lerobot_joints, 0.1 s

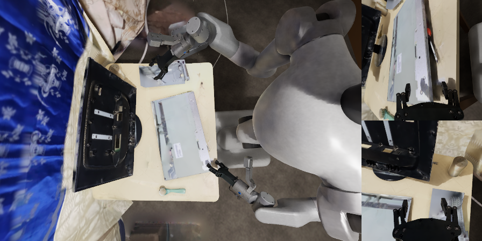R joints -7 15 23 -118 -9 55 50, 455 -314 213, 77 25 -59, 29 -96 -3, 70. L joints 57 15 -10 -117 52 -36 -26, 190 152 61, 58 -60 -55, -74 -10 -67, 66. Camera 355 61 839, -1 -20 -98, -100 7 0
{"right_j1.pos": -7.5, "right_j2.pos": 14.6, "right_j3.pos": 22.8, "right_j4.pos": -117.5, "right_j5.pos": -9.4, "right_j6.pos": 54.9, "right_j7.pos": 49.9, "right_grip.pos": 100, "left_j1.pos": 56.6, "left_j2.pos": 15.0, "left_j3.pos": -10.1, "left_j4.pos": -117.2, "left_j5.pos": 51.7, "left_j6.pos": -35.7, "left_j7.pos": -25.6, "left_grip.pos": 94}

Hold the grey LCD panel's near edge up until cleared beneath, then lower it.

{"right_j1.pos": -7.5, "right_j2.pos": 14.6, "right_j3.pos": 22.8, "right_j4.pos": -117.5, "right_j5.pos": -9.4, "right_j6.pos": 54.9, "right_j7.pos": 49.9, "right_grip.pos": 100, "left_j1.pos": 55.9, "left_j2.pos": 14.3, "left_j3.pos": -9.3, "left_j4.pos": -116.5, "left_j5.pos": 52.9, "left_j6.pos": -35.4, "left_j7.pos": -25.0, "left_grip.pos": 94}
